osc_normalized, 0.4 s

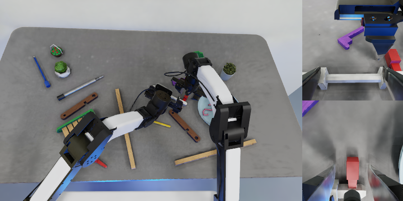R 481 -228 24, 8 -4 -100, -51 -86 -1, 43. L 479 -146 34, 75 -45 -48, -51 -86 1, 85. Camera 3 -1 842, 48 -7 -88, -1 -100 8

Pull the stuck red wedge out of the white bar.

[0.001, -0.001, -0.031, 0.000, 0.000, 0.000, 0.13, 0.004, -0.005, 0.013, -0.006, -0.011, -0.001, -1.00]
